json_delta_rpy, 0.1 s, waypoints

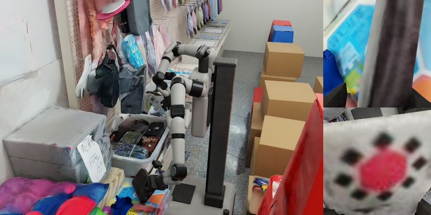R 168 14 852, -22 -8 -97, -93 32 18, 50. L 136 574 705, 70 -18 -70, -61 -66 -44, 49. Camera -287 1737 1750, 26 -86 -43, -96 -29 0

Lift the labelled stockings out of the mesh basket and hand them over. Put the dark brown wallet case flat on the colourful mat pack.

{"right": {"position": {"x": 5.9, "y": 3.0, "z": 3.6}, "rotation": {"roll": 0.5, "pitch": -0.4, "yaw": -0.2}, "grip": 0.49}, "left": {"position": {"x": -1.6, "y": -1.5, "z": -1.5}, "rotation": {"roll": 3.9, "pitch": 2.9, "yaw": -3.0}, "grip": 0.98}}
